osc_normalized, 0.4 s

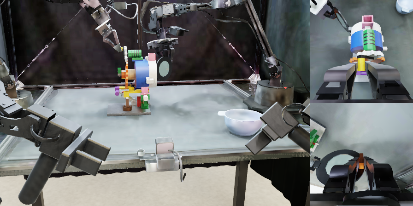R 194 -94 154, -27 -22 -94, 62 -78 1, 8. L 83 103 230, -1 -58 -82, -100 2 0, 9. Camera -1022 106 369, 95 -11 -30, -12 -99 0

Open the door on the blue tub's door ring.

[0.003, -0.001, -0.001, 0.000, 0.000, 0.000, 1.00, -0.001, 0.002, -0.001, 0.000, 0.000, 0.000, 1.00]
